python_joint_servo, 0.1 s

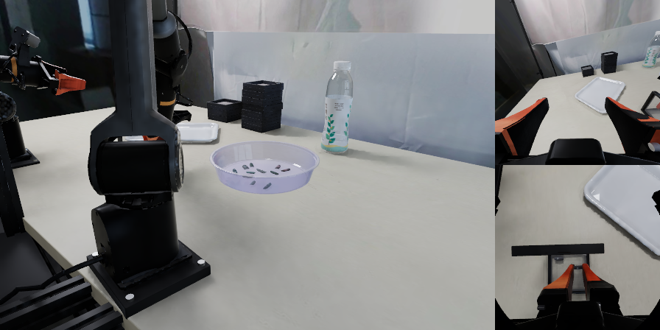R joints 54 109 -60 33 29 -65, 229 37 39, 3 41 -91, 100 -6 1, 18. L joints -2 0 -1 3 16 6, 170 294 177, 98 3 -21, -1 -98 -17, 100. Camera -194 -637 289, 69 63 -36, 67 -74 0
right.servo_j([0.951, 1.911, -1.041, 0.572, 0.515, -1.138])
right.gripper.move(0.018)
left.servo_j([-0.029, 0.005, -0.013, 0.050, 0.274, 0.104])
left.gripper.move(0.100)

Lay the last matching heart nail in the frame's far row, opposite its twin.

right.servo_j([0.975, 1.932, -1.090, 0.471, 0.556, -1.014])
right.gripper.move(0.014)
